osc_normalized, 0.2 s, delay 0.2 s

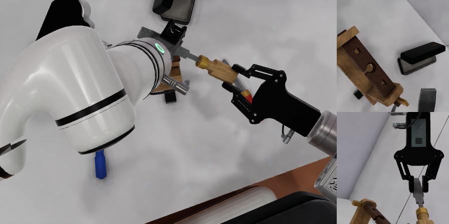R 287 -120 238, 83 56 -3, 51 -74 44, 25. L 353 -43 292, 29 -35 -89, 50 -74 45, 19. Camera 163 46 923, 17 -7 -98, -41 -91 0

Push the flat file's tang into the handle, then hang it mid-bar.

[0.001, 0.002, 0.002, 0.000, 0.000, 0.000, 1.00, -0.011, -0.009, -0.006, 0.000, 0.000, 0.000, 1.00]
